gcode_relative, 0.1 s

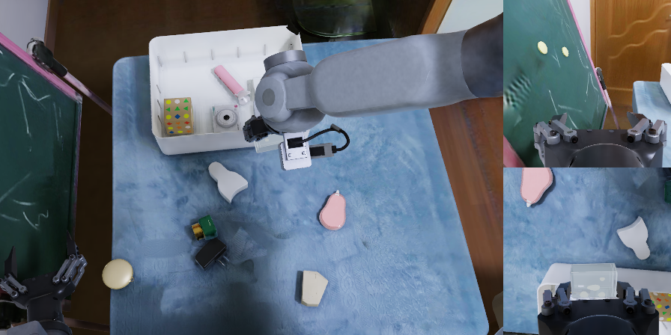R 554 -224 124, 33 -7 -94, 22 97 1, 64. L 535 219 132, 94 -13 -30, -14 -99 0, 90. Camera 127 22 1016, 39 -19 -90, -44 -90 0

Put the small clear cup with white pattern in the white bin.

T1 G91 G1 X15.1 Y-5.3 Z3.2 A0.3 B-1.0 C-0.3 S23.5
